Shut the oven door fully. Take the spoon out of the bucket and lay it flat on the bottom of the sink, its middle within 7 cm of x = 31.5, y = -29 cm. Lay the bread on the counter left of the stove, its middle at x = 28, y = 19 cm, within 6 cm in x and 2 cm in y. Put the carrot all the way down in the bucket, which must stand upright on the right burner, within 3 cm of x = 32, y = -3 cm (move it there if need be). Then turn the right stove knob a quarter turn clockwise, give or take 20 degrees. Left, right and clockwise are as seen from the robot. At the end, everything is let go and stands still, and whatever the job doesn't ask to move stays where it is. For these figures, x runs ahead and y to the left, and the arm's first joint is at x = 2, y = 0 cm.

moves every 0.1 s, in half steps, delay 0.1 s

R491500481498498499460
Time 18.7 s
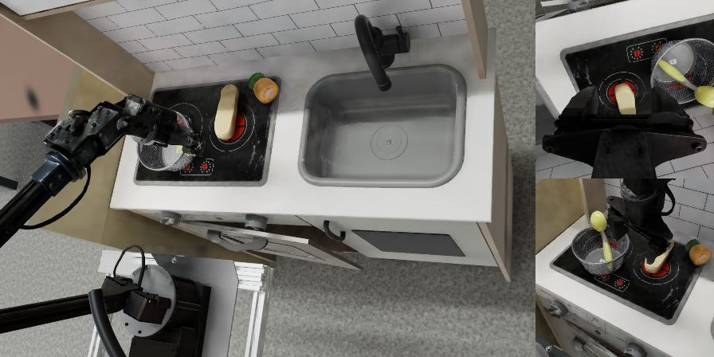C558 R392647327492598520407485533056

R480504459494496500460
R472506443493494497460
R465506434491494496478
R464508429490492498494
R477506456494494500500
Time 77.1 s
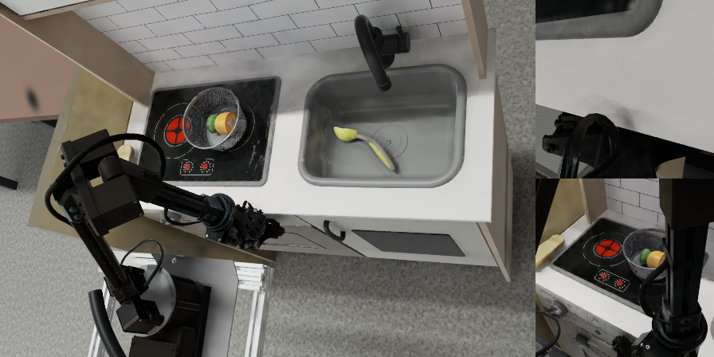C558 R397693304456588519587547484056

R503448486485492483500
R504424484479492476500
R499404491483490478500
R493394495483490482500
R494416498488492487500
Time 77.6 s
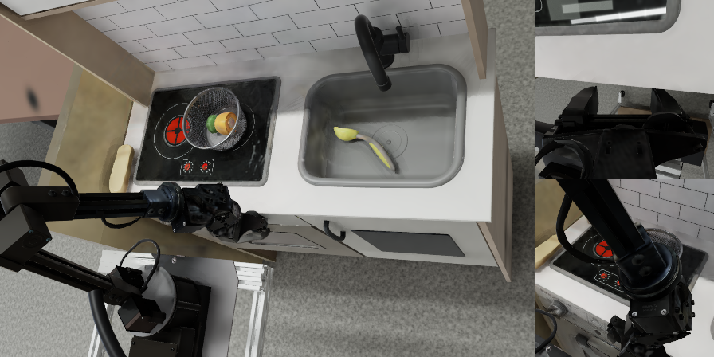C558 R397677302467594503593533482056

R497440501494492489500
R502470501499496493500
R504488502
hold
hold
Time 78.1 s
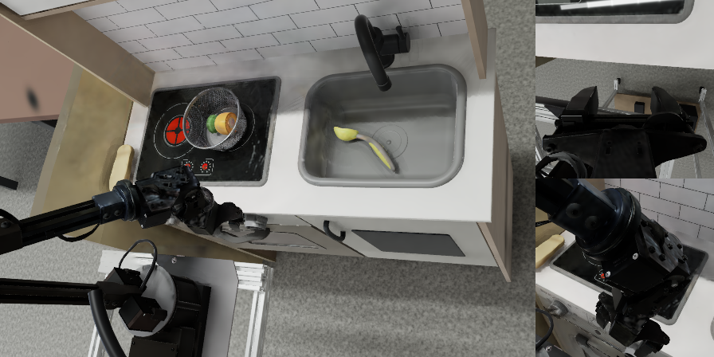C558 R396667301471596497595528484056

hold
hold
hold
hold
hold
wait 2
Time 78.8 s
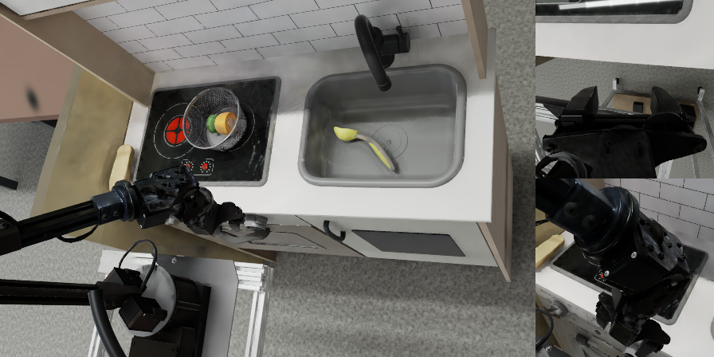C558 R396667301472596497595528485056

hold
hold
hold
hold
hold
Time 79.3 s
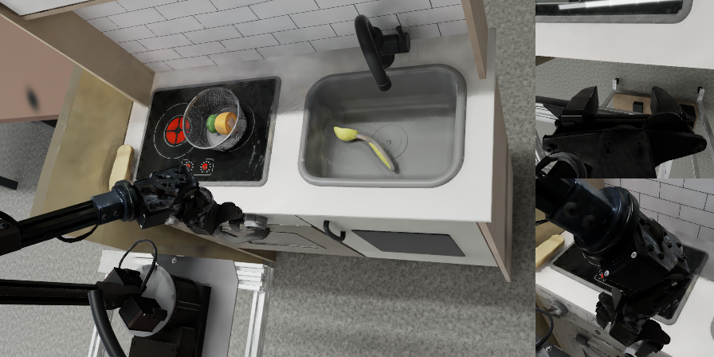C558 R396667301472596497595528485056

hold
hold
hold
hold
hold
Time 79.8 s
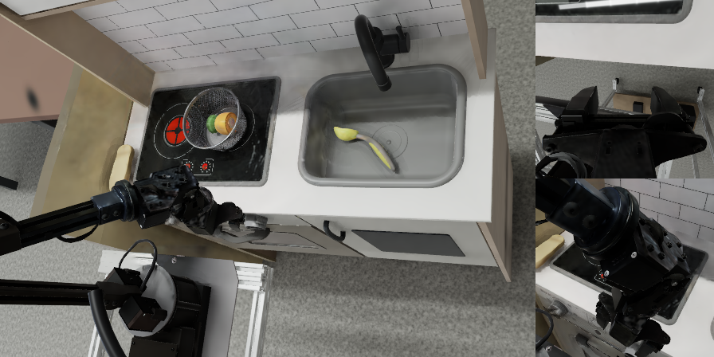C558 R396667301472596497595528485056

done
